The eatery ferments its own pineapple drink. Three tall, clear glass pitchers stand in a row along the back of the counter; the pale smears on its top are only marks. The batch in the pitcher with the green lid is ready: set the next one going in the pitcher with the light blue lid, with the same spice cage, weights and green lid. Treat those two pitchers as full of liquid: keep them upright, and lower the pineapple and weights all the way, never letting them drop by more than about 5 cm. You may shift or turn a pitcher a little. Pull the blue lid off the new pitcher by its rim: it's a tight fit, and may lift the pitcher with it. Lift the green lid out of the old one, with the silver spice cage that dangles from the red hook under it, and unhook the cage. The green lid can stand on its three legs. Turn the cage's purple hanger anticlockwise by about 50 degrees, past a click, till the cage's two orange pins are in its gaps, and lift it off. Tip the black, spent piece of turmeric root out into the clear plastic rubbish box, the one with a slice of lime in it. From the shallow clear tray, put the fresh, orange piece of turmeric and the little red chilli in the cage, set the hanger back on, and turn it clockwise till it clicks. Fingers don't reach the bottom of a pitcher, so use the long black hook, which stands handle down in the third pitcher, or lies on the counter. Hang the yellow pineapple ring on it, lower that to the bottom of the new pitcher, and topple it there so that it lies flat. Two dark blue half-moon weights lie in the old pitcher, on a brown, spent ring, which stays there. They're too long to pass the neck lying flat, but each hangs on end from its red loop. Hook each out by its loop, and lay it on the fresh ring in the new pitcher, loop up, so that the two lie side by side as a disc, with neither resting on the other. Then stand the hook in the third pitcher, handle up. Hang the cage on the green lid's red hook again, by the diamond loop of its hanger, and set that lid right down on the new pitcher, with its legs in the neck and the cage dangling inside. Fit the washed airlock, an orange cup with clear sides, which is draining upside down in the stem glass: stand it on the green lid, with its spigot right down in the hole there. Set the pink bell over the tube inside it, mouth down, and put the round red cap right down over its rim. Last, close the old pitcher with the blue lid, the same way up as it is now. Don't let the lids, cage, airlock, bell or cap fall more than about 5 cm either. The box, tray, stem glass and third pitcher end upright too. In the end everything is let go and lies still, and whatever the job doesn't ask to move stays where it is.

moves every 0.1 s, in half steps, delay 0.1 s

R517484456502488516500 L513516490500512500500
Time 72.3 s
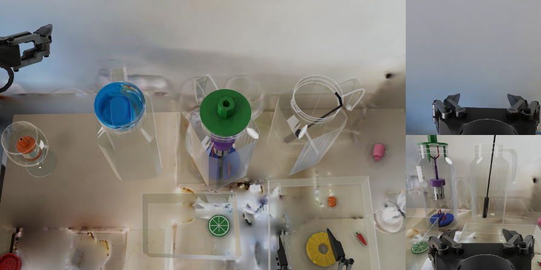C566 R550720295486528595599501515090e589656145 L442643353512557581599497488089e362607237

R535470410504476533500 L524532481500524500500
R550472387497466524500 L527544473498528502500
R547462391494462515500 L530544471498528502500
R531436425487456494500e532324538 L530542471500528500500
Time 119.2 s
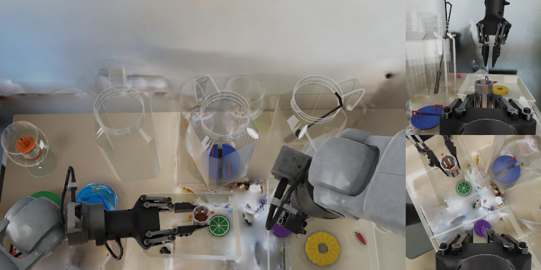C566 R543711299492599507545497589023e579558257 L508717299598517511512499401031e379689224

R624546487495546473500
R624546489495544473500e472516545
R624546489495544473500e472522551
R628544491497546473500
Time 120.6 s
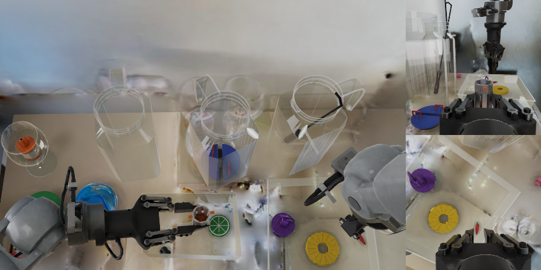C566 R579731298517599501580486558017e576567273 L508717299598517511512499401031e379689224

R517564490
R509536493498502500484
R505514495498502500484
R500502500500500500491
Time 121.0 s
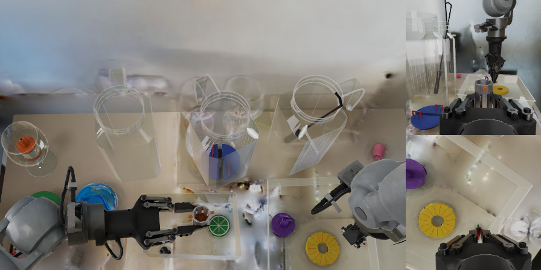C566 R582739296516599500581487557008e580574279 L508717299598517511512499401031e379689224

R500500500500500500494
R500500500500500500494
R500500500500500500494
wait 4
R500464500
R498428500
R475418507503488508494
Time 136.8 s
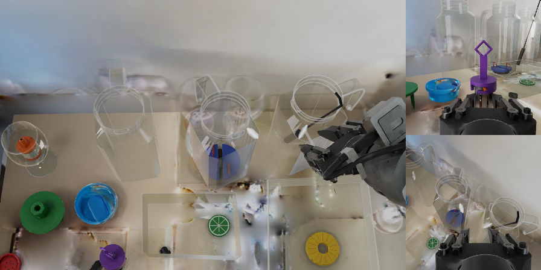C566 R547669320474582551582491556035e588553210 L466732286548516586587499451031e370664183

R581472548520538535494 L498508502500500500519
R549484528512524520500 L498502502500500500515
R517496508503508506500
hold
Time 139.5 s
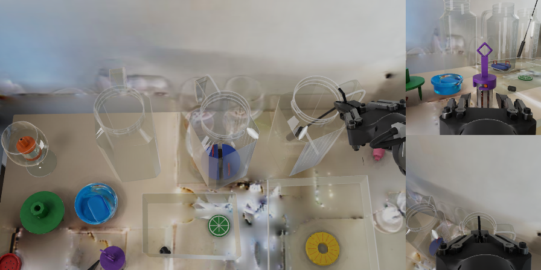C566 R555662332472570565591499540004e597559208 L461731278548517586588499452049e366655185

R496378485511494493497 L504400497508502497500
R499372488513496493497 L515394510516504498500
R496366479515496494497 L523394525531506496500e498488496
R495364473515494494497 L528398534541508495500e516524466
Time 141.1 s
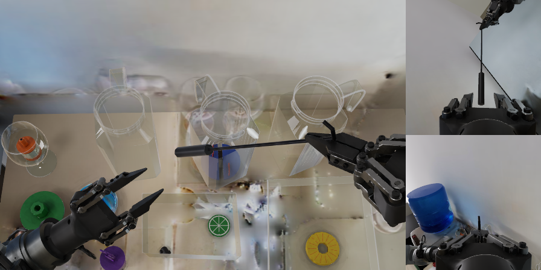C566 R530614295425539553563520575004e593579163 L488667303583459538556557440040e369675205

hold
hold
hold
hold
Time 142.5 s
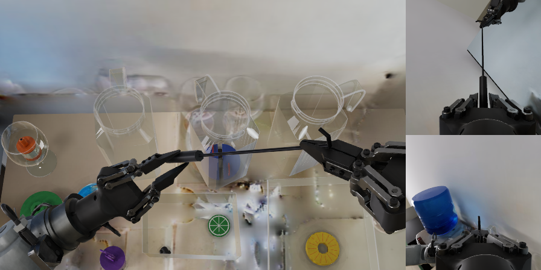C566 R530614294423537552562522575004e594580163 L499660308583458536555559440014e375685214

L500502500498500502492
L500502500500500502492
L500502502500498500492
hold
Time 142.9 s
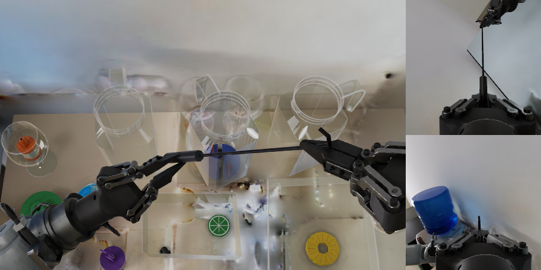C566 R530614294423537552562522575004e594580163 L499660308584459536555558440014e375685214

hold
hold
hold
R500500500500500500525
R500500500500500500525
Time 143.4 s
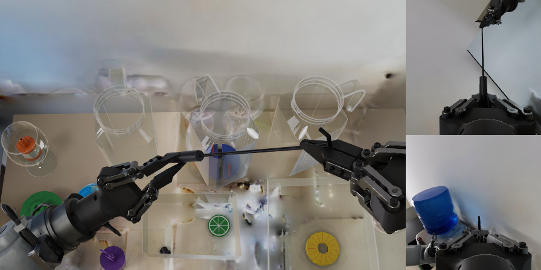C566 R530614294423537552562522575005e594580163 L499661308583458536555558440014e376686214

R500500500500500500520
R500500500500500500506
hold
hold
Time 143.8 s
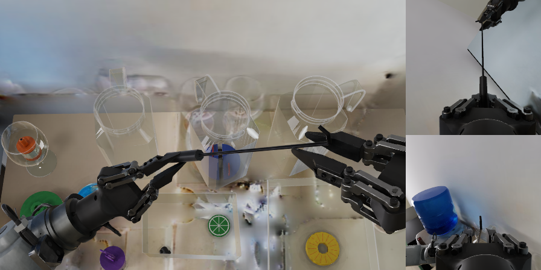C566 R530614294423537552562522575027e594580163 L499661308583459537555558440014e376686214

hold
R524512487497498494500
R546524473493496487500
R544564489486492468508
R527602507479488453508e484424565
R514622514474484447512e473398593 L469500488510504519490
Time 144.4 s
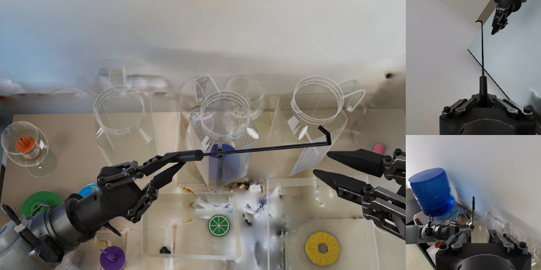C566 R537626292430557544562515577033e592575168 L499661308583458537555558440014e373680213

R515630512472484444508 L439500474520506539490
R517628512472484444511 L427498473525504547490
R515628510472484446508 L435498470523506545490
R517628510472484446511e418412645 L445500475523506545490
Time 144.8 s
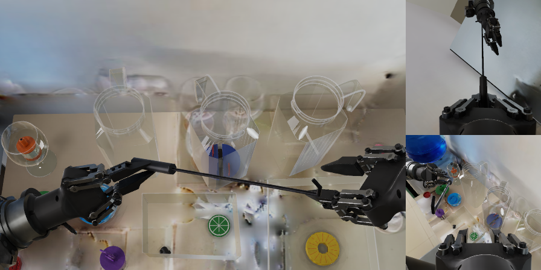C566 R541651295455586525558506582046e585558190 L485661303594480529533580449014e362653214

R517630508472484444508e402422659 L452504480523506545490
R524630505474480447511 L466506484523508545490e504246553
R522628499476476451507 L475510489521508547490e528296534
R529624493484470464510 L484512498521506547490
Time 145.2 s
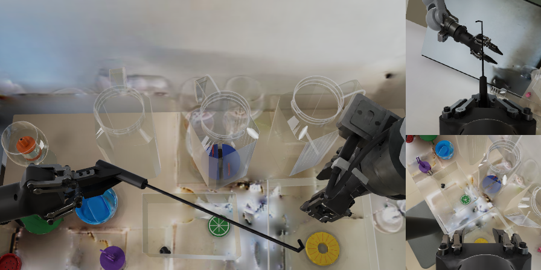C566 R545675298487599507548500588058e573547218 L476662301597507524502593463014e358613218

R534624486489462474507e511516626 L491508507523504545490
R539622475492456487510e553532609 L492506519525506543490
R534620472492452497507 L488502529525508541490
R540618469494454499509 L479502544525508541490e530438520
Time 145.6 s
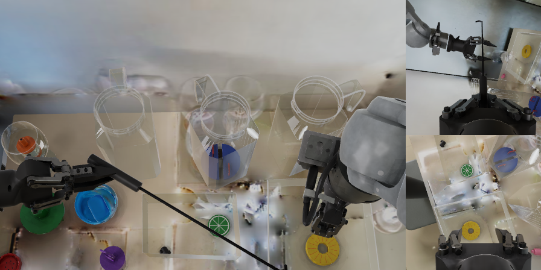C566 R552696297499600503522497597067e573549239 L474664304592530523475594477014e364595220

R544618467494456497506 L473506553523510541490e535436528
R545618465494456497509e530556600 L468508563523510539490
R544618467494454497507e526564602 L465506570523510539490
R525572473494476499500 L463504574523510539490e543444542
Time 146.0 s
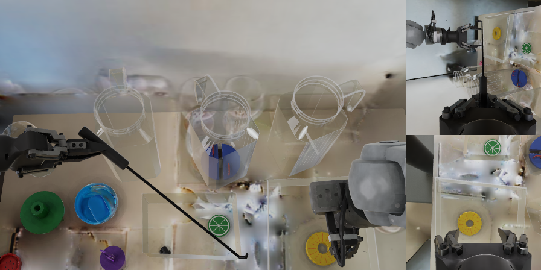C566 R562721294501600502482498598078e579558258 L467666316580554524444583498014e371583226

R508528481494496499500 L463504576523510539490e549444542
R500504498 L478502548513504522490
L494498517505500507490
hold
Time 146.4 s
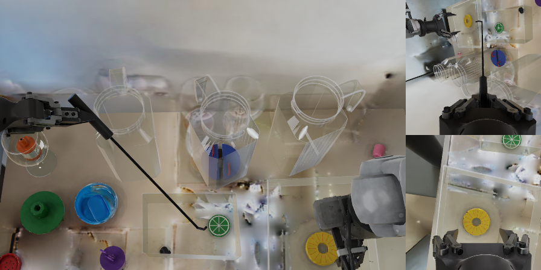C566 R564724291501600500481500598080e580562264 L463666326572564527432572509014e377576231

hold
hold
R495526493
R493552491
R493562487
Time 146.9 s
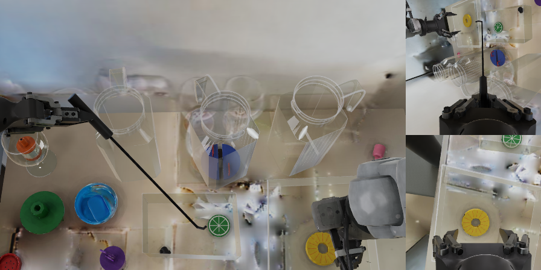C566 R563727292501600501481500598080e580564267 L463666326571565527431572509014e377576231

R495560489
R497548494
R499538494
R498520498500500502469
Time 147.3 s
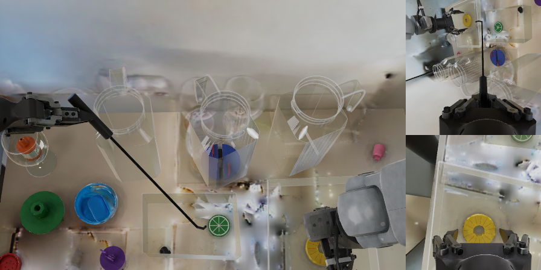C566 R563738290501600500481500598080e581572276 L463666326571565527431572509014e377576231

R498508500500500502469
R500502502502500500478
R500500500500500500486
R500500500500500500486
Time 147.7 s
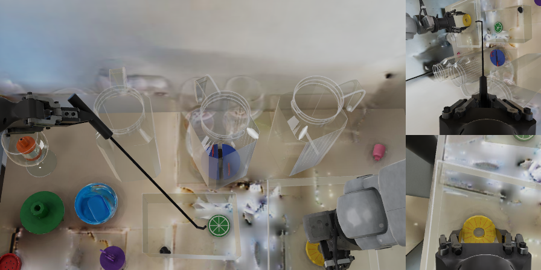C566 R562739290500600500481500598064e581574277 L463666326571565527431572509014e377576231

R500500500500500500486
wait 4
R498466500
R498430498500498502490
R482420496505488511490
R470428494508480519490
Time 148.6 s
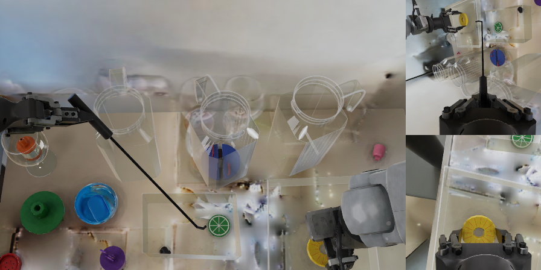C566 R561731289498600499478500598064e582568270 L463666326571565527431572509014e377576231

R447436486502476532490
R431440490497472542490
R419436506485488540490
R414430526473502537490
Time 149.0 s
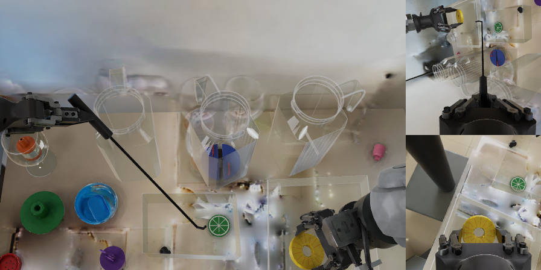C566 R549719285474596494463496593064e588562257 L463666326571565527431572509014e377576231

R402434543475516537490
R398446544478528536490
R388462527487534537490e520524517
R383474518499538538490e527524509
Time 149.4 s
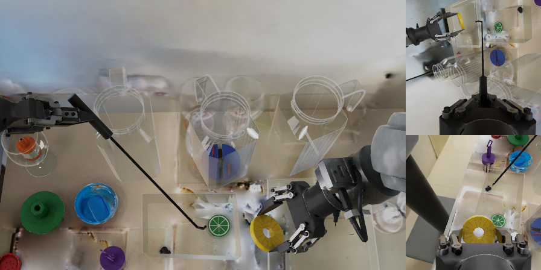C566 R525705294445582487480502598064e593566259 L463666326571565527431572509014e377576231

R430490498501522522490
R477498489499504508490
R496498498
hold
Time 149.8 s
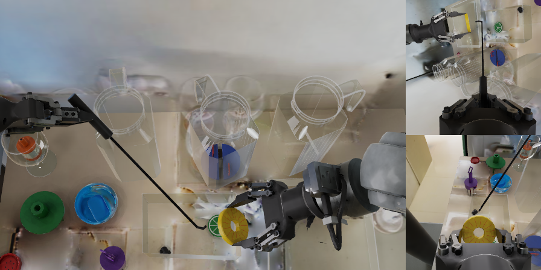C566 R517704293436577493489500599064e595568259 L463666326571565527431572509014e377576231

hold
R474488495
R451476492500502500490
R447486492
R456502495
R466520498
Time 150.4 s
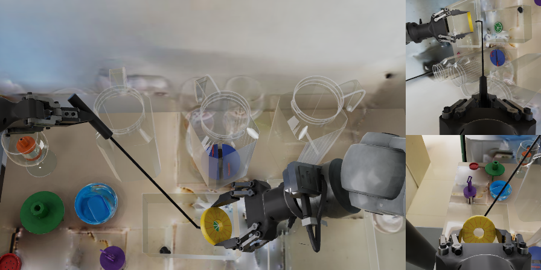C566 R509702293436577494491500600064e593567261 L463666326571565527431572509014e377576231

R470528498
R486522500
R500514500
R504506502500500500517
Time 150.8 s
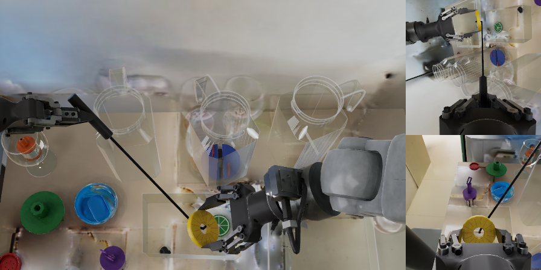C566 R504706292436577493490500600064e590569266 L463666326571565527431572509014e377576231

R502502502500500500517
R502502502500500500514
hold
hold
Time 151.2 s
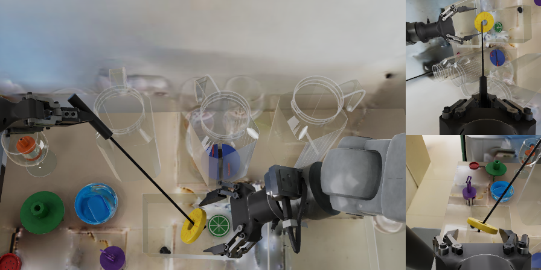C566 R504706293436577493490500600079e590569267 L463666326571565527431572509014e377576231

hold
hold
hold
hold
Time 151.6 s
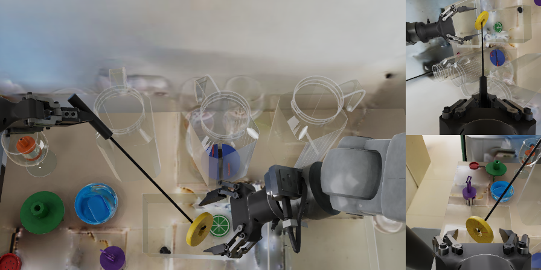C566 R504706293436577493490500599079e590569266 L463666326571565527431572509014e377576231

hold
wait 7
R530474506500504498500 L502488500502498504490
R557450511498508498500 L506476499503494508490
R564488536501530492473 L510456497506490515490
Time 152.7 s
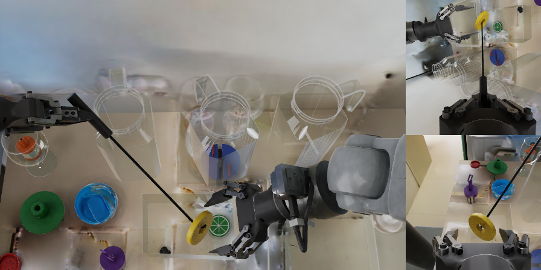C566 R508704292437577493491502600079e591568264 L463664326570566528430571508014e379573230

R564542554500548486473 L513446493506488519490
R561572544494554483460 L511424493509488523490e584420438
R561578544494556481473 L509412493511488527490e598420425
R560580537494554481482 L502406496513490528490
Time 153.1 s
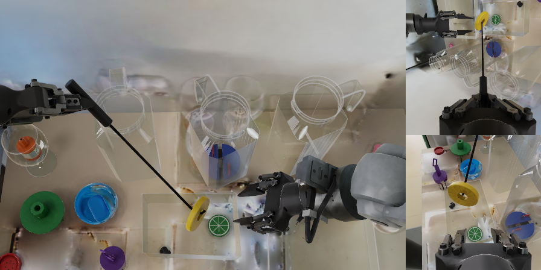C566 R523713305448584515530501595036e593568262 L465649325554574539418558503014e393560219

R560580537494554481494 L498406500511494526490
R532548516495530489500 L491402507511498524490
R502516496496506498500 L486398512513500522490
L486398512516502520490e519496462
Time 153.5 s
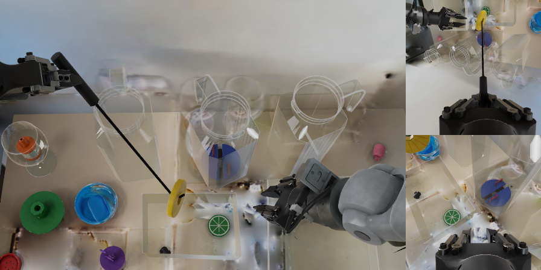C566 R531723309460589524551500586031e592572268 L463631325540580545410543505014e406552207

L488400513516502520490e508502469
L492404513516504518490
L492406513516504518490
L500418516516502516490
